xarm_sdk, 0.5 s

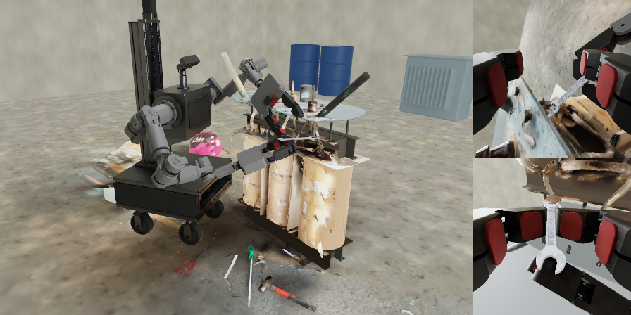R 656 -134 695, 82 44 36, -48 88 2, 2. L 632 -173 783, 65 -60 -47, -55 6 -83, 106. Camera 945 -1737 1199, -32 88 -34, 94 34 0
right.set_servo_cartesian([656.2, -134.4, 694.8, 3.9, 68.6, 32.2])
right.set_gripper_position(14)
left.set_servo_cartesian([632.0, -172.9, 782.5, -119.7, -17.0, -123.4])
left.set_gripper_position(850)

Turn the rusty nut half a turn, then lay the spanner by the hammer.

right.set_servo_cartesian([654.2, -130.2, 695.4, 2.8, 68.6, 28.6])
right.set_gripper_position(0)
left.set_servo_cartesian([628.9, -167.8, 781.9, -120.7, -15.7, -123.0])
